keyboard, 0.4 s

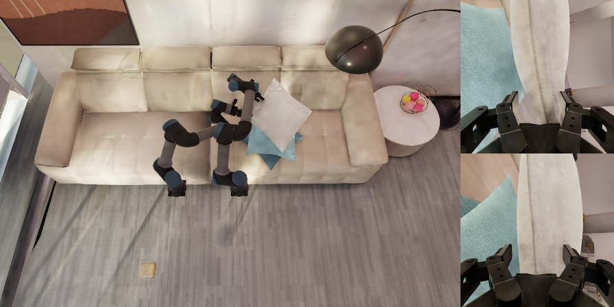R 229 2070 1489, 81 42 -42, 28 -89 -35, 66. L 138 2080 1348, 94 29 -19, 23 -93 -30, 52. Camera 2895, 0 90 44, 100 0 0

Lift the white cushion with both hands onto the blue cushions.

R> a2 f34 w1 z19 L> a2 f32 w1 z33
